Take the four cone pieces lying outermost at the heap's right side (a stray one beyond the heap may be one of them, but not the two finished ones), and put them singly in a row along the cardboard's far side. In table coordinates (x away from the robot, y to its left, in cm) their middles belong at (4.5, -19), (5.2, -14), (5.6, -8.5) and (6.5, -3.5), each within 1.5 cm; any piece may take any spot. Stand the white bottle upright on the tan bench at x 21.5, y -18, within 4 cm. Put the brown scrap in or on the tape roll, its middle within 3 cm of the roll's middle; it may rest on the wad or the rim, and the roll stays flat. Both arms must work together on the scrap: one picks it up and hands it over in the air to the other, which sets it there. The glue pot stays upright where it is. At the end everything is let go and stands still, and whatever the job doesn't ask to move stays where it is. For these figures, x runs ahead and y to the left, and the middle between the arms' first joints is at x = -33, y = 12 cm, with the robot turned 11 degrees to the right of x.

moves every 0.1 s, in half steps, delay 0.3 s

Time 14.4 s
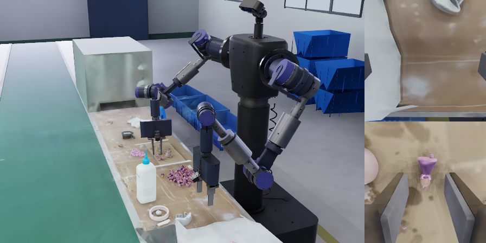C520 R467713721504599483402501480029e475670813 L521692578500600501463499593090e576678593

R500470500
R501442498
R517436461498492499500
R532436426498484499500
R545462404500480500500
R550488389499476502500
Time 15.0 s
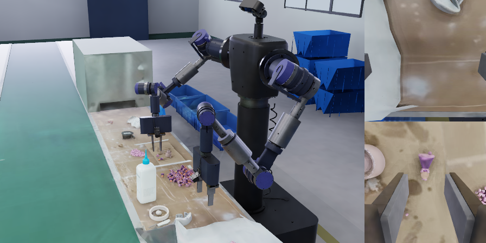C520 R468706720504599484402501479029e474668809 L521692578500600501463499593090e576678593

R553496385500476500500
R553496385498478499500e544474395
R549500397498478499500e548478407
R550504406500478500500
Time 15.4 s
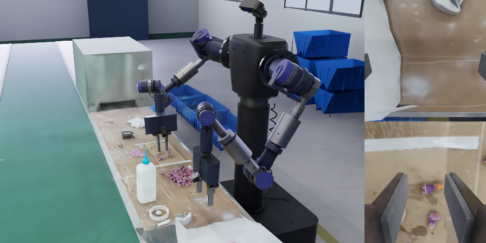C520 R479700697508599485407501462029e476661787 L521692578500600501463499593090e576678593

R527518444500488500500
R510532480
R501532496
R503526499e521516501
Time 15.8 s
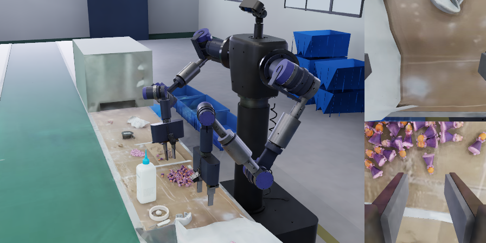C520 R487701677509598484414500449029e482657772 L521692578500600501463499593090e576678593

R502512501e517512500
hold
hold
hold
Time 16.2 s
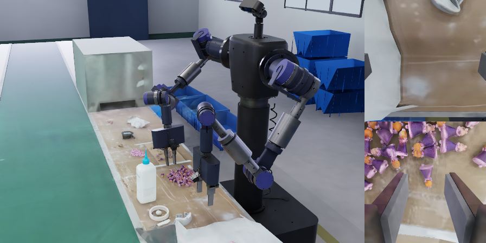C520 R487707678509599486414500450029e485658771 L521692578500600501463499593090e576678593

R500516496500494500500
R500532494500488500500
R500528496500492500500
R501520498500496500500
R501516498
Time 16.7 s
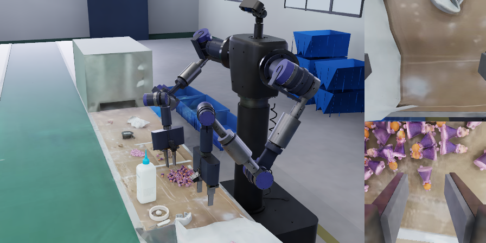C520 R487709677509598485415500447029e486659771 L521692578500600501463499593090e576678593

R502514501
R502508501500500500471
R500502500500500500471
R500500500500500500485
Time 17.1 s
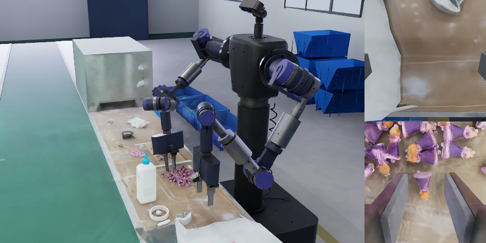C520 R487713677510598486417500445029e486659771 L521692578500600501463499593090e576678593

R500500500500500500485e510504497
R500500500500500500485
hold
hold
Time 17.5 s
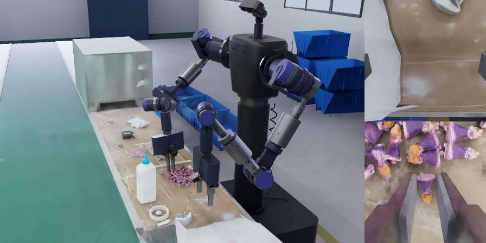C520 R487714677510598486417500444015e487660771 L521692578500600501463499593090e576678593

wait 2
R500474500
R500446500
R486432527500504500490
R473426554500510500490
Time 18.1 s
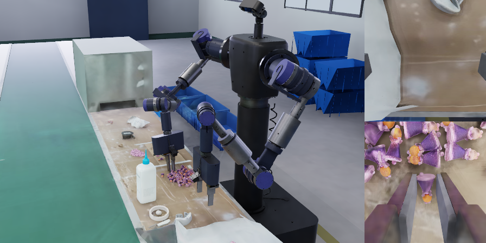C520 R488713677510599486417501444015e486660772 L521692578500600501463499593090e576678593

R457458582499516502490
R447490602499518502490e488542577
R447502608500520500490e494544583
R449502607501522498490
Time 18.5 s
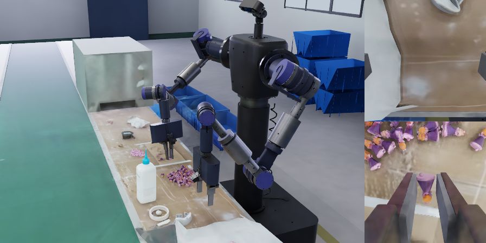C520 R484699684509598485414500448015e483660775 L521692578500600501463499593090e576678593

R447504608500522500490
R446502610500520500490
R448506604502520501490
R452510595502522501490
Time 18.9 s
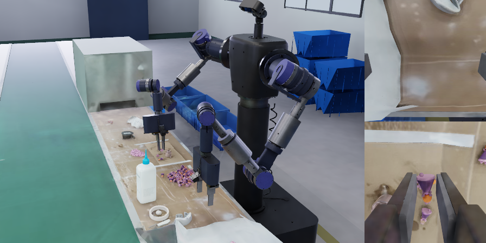C520 R471699710506598483407500464015e480668794 L521692578500600501463499593090e576678593

R470532563500512500490
R483554534
R493552514
R498540506
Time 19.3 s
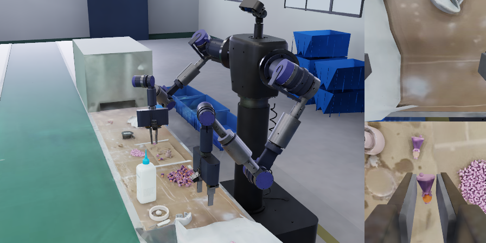C520 R462702729504598483403500477015e479672810 L521692578500600501463499593090e576678593

R499528502
R500524500
R500512500
hold
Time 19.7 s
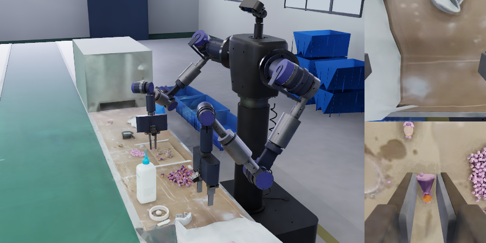C520 R462710730505598483403500476015e481674816 L521692578500600501463499593090e576678593

hold
hold
R497500501500500500514
R500500500500500500509
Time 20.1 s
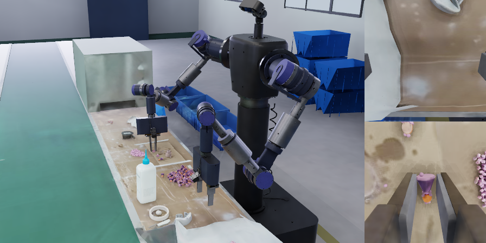C520 R462712730505598483403501476015e482675817 L521692578500600501463499593090e576678593

hold
hold
hold
hold
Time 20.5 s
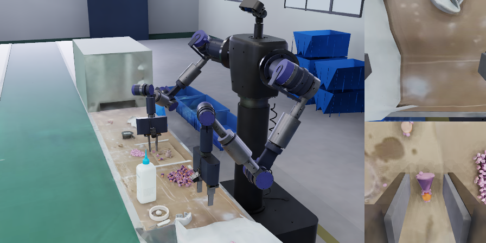C520 R462712730505598483403500476026e482675817 L521692578500600501463499593090e576678593

hold
R500474500
R500446500
R506436462500506500500
R515436426500512500500
R522462401500514500500
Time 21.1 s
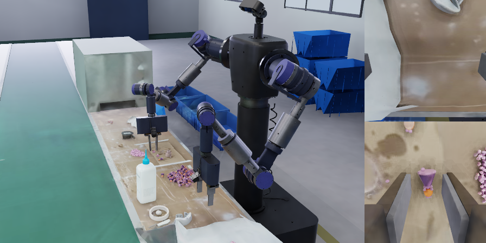C520 R462708731504599484403500476025e481673813 L521692578500600501463499593090e576678593

R526490384500514500500
R528498380499514502500
R527496382497516501500
R527496382498516499500
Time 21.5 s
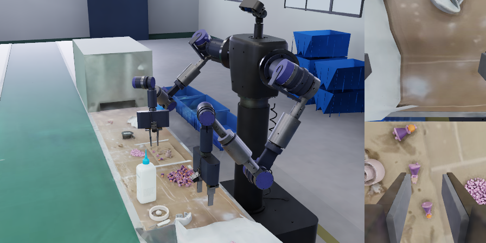C520 R466700712503599484401501487025e481669795 L521692578500600501463499593090e576678593

R527498382500516500500
R530498381500516500500
R529494383500514500500
R524500396500514500500
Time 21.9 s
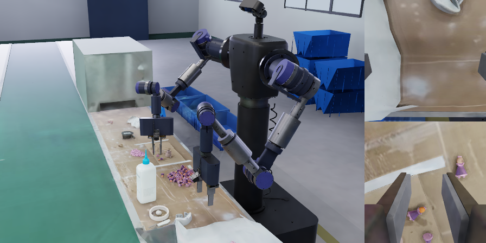C520 R470700690501599483400501499025e486663778 L521692578500600501463499593090e576678593

R522504408499512502500
R515518448
R506532485
R501528496
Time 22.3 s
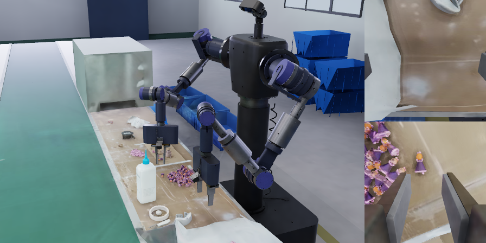C520 R476701664499599483401501512025e492653760 L521692578500600501463499593090e576678593

R500524500
R500512500
hold
hold
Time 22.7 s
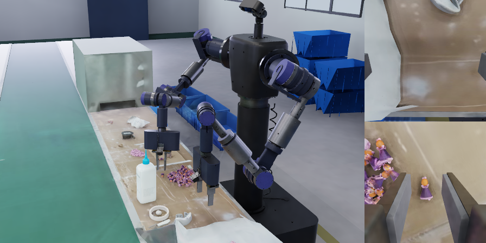C520 R476705661498598483401500512025e494651757 L521692578500600501463499593090e576678593

hold
R499516497
R500532496
R501530498
R501520498
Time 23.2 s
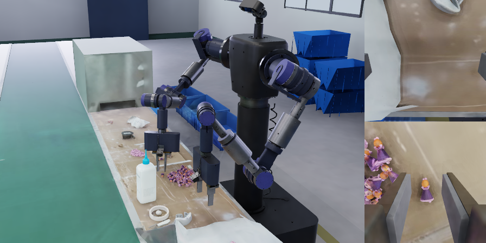C520 R476707661498598483401500512025e495652757 L521692578500600501463499593090e576678593

R500516500
R500514500
R500508500500500500475
R500502500500500500475
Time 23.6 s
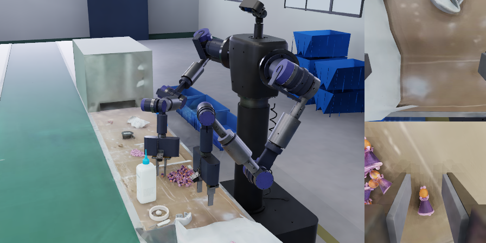C520 R476712661498598483401500513025e495652758 L521692578500600501463499593090e576678593

R501500498500500500494
hold
hold
hold
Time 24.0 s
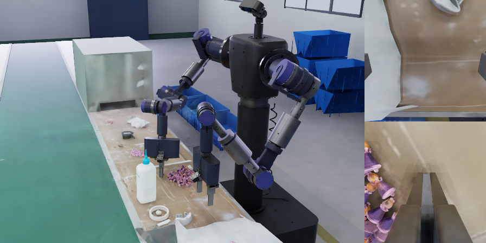C520 R476713660498598482401500512000e496653758 L521692578500600501463499593090e576678593

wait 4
R499502502500500500525
R499502502500500500525
R502502501501500498513
hold
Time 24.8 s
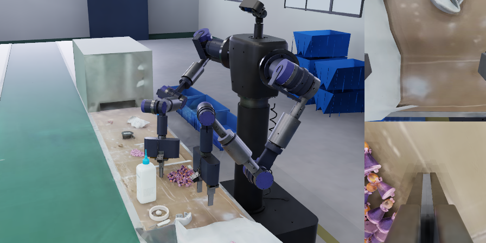C520 R476713660498598482401500512006e496653758 L521692578500600501463499593090e576678593

hold
hold
hold
hold
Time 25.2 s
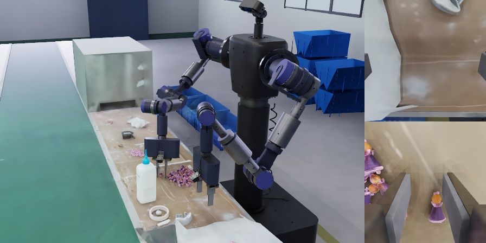C520 R477713660499598482401501512025e496653758 L521692578500600501463499593090e576678593

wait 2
R495500507
R491500512
R491500514
R494502517
R497502518
R500502517
R498502510500500500475
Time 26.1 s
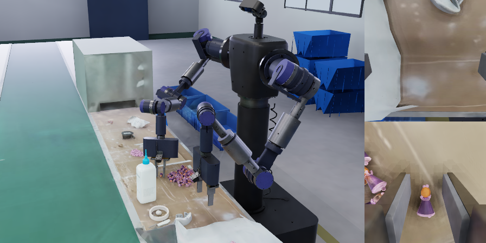C520 R474714663498598483401501513025e495654760 L521692578500600501463499593090e576678593

R499500504500500500475
R500500500500500500485
R500500500500500500485
R502500501500500500485
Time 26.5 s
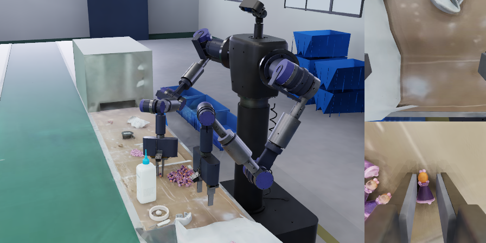C520 R474714665498598483401500513015e494656761 L521692578500600501463499593090e576678593

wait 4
R500470500
R500440500
R493430531499490502490
R483426562497482501490
R472458592498474499490
R469494617500468500490
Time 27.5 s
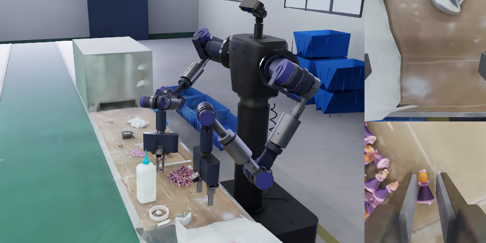C520 R475706667498599483401500510015e493656763 L521692578500600501463499593090e576678593

R468504625502468501490
R466506626503468499490
R466502624500468500490
R468502625500468500490
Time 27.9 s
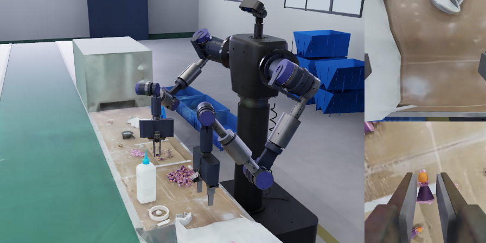C520 R469699687502598482401500489015e484661777 L521692578500600501463499593090e576678593

R468502625500468500490
R466504626502468501490e480514599
R469504618502466501490e484508594
R472504609501464498490
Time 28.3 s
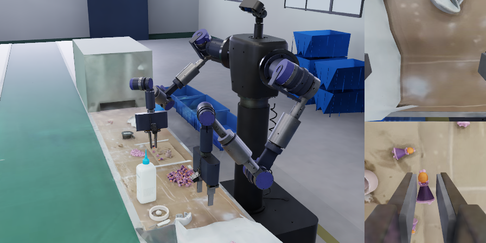C520 R463699714506598484407500463015e477667798 L521692578500600501463499593090e576678593

R479530580500480500490
R487554546
R496554522
R500546506
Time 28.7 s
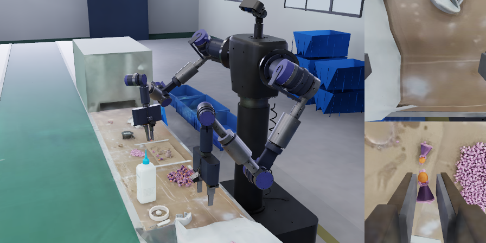C520 R456701740511598486420500440015e473669819 L521692578500600501463499593090e576678593

R502534501
R502524501
R500512500
hold
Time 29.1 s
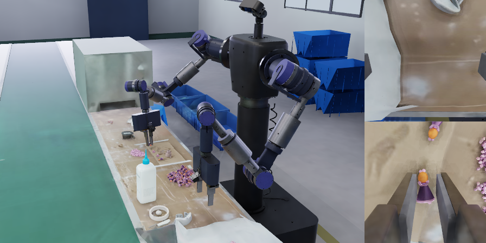C520 R456710742511598486420500440015e476671825 L521692578500600501463499593090e576678593

hold
hold
R500500500500500500521
R500500500500500500521
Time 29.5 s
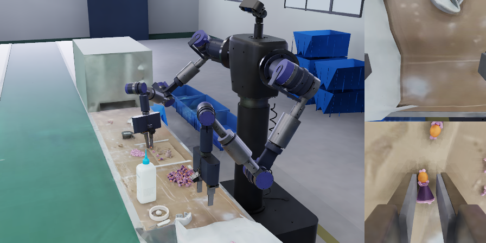C520 R456712742511598486420500440015e477672826 L521692578500600501463499593090e576678593

R500500500500500500512
hold
hold
hold
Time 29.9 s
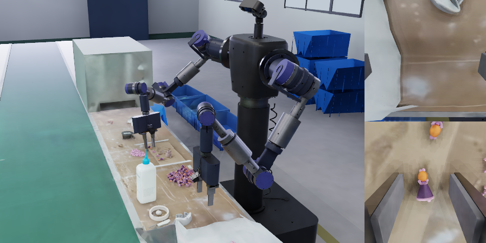C520 R456712742511598486420500440036e476672826 L521692578500600501463499593090e576678593

R500472500
R498442499
R471434504501486503500
R445436509502474505500
R413460515505458508500
R389484518507444511500
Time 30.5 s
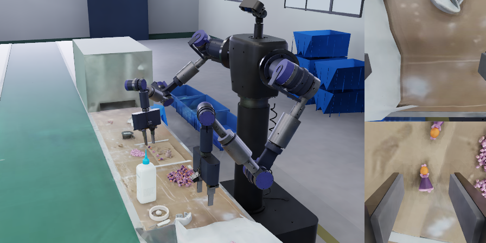C520 R455704742511599487423500436036e472668824 L521692578500600501463499593090e576678593

R379492521508444514500
R378492523508444514500
R397494519507448511500
R416496513507454511500e476470489
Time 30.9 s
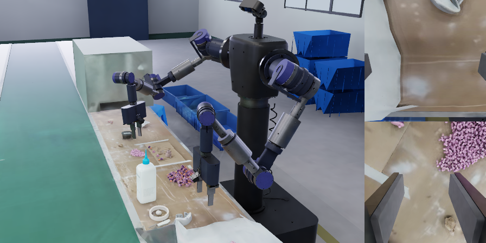C520 R436699746508600495449499414036e461658822 L521692578500600501463499593090e576678593

R446510508504476506500e496494488
R473524505
R489526502
R497522501
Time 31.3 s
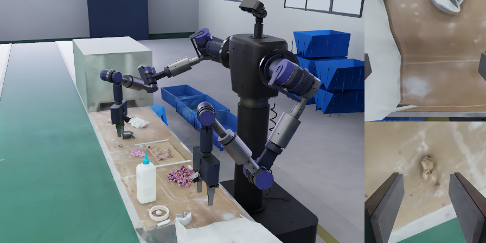C520 R416699750500600501483501401036e453650822 L521692578500600501463499593090e576678593

R502512501
Re508510496
Re506508496
hold
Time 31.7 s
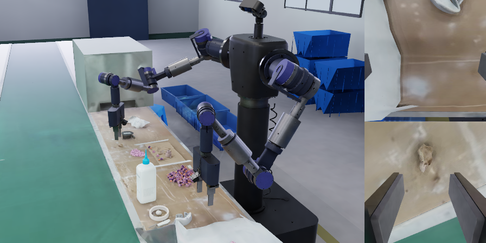C520 R413703750500600501484501401036e454650821 L521692578500600501463499593090e576678593

hold
hold
R497520501500490500500
R497542503498482499500
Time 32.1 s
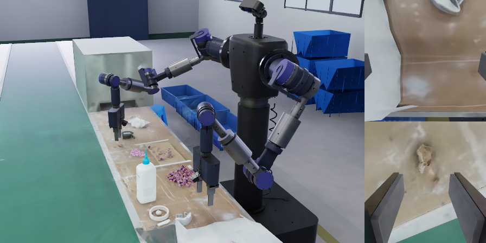C520 R413703750500600501484501401036e455652821 L521692578500600501463499593090e576678593

R499540502500490500500
R500532500
R500522500
R502518501e515516495
R500510500500500500471e511512493
